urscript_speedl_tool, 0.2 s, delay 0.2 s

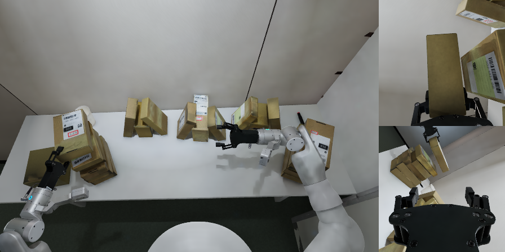R 82 706 362, -100 0 5, 2 -88 48, 70. L -496 715 304, 11 11 99, -1 99 -11, 48. Camera 1030, -4 87 50, 100 4 0

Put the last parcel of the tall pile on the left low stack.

speedl(in_tool([0.000, 0.000, 0.000, 0.00, 0.00, 0.00]), a=5) # right
rq_move(1) # right
speedl(in_tool([0.000, 0.000, 0.000, 0.00, 0.00, 0.00]), a=5) # left
rq_move(246) # left
